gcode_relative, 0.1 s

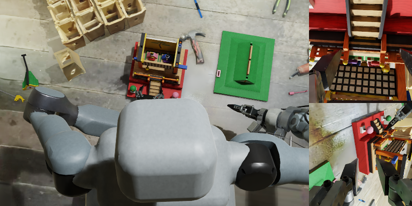R 214 -304 202, 36 74 -57, 16 55 82, 26. L 328 16 107, 70 -21 -69, 21 97 -9, 79. Camera 13 18 1544, 17 -1 -99, -3 -100 0

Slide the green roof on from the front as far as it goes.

T1 G91 G1 X15.3 Y-10.5 Z-5.3 A-5.1 B-1.5 C-1.2 S23.9
T2 G91 G1 X-3.6 Y9.7 Z2.8 A-3.4 B2.2 C-0.9 S79.8
